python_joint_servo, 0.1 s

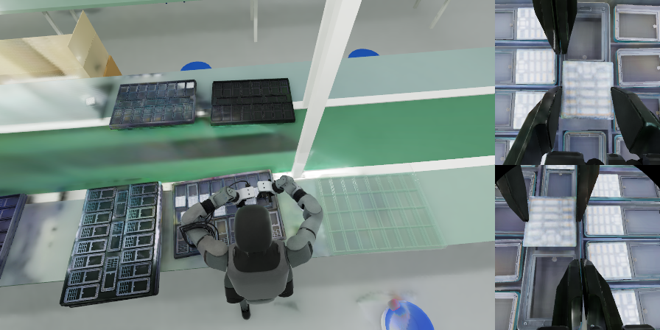R joints -75 -42 65 31 34 3 64, 315 -32 48, -7 70 -71, 100 9 -1, 1. L joints -77 53 -64 -7 -45 47 -40, 281 19 60, 4 -59 -81, -100 -8 1, 46. Camera -150 19 1161, 50 0 -87, -5 -100 -3
right.servo_j([-1.301, -0.733, 1.126, 0.542, 0.597, 0.057, 1.118])
right.gripper.move(0.001)
left.servo_j([-1.342, 0.924, -1.111, -0.129, -0.792, 0.817, -0.701])
left.gripper.move(0.046)

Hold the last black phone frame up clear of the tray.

right.servo_j([-1.304, -0.728, 1.125, 0.552, 0.599, 0.050, 1.127])
right.gripper.move(0.000)
left.servo_j([-1.342, 0.924, -1.112, -0.127, -0.791, 0.814, -0.702])
left.gripper.move(0.041)
